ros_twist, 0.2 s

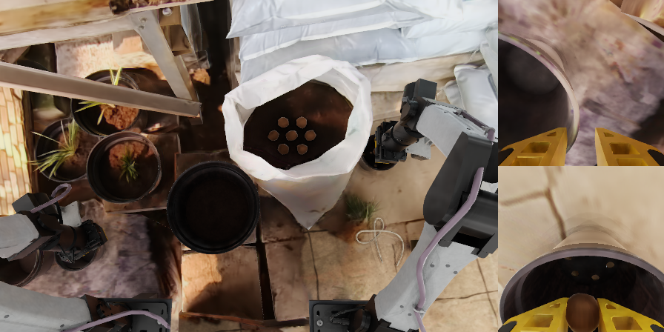R 394 -360 67, -2 1 -100, -100 9 2, 17. L 155 379 39, -6 -5 -100, 52 -86 1, 18. Camera 166 -21 881, 22 1 -97, 1 -100 -1

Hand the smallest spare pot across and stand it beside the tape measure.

right_twist: {linear: {x: 0.016, y: -0.006, z: -0.006}, angular: {x: -0.01, y: -0.07, z: 0.00}}
right_gripper: {position: 0.012}
left_twist: {linear: {x: 0.022, y: 0.017, z: -0.008}, angular: {x: 0.07, y: -0.08, z: 0.00}}
left_gripper: {position: 0.018}
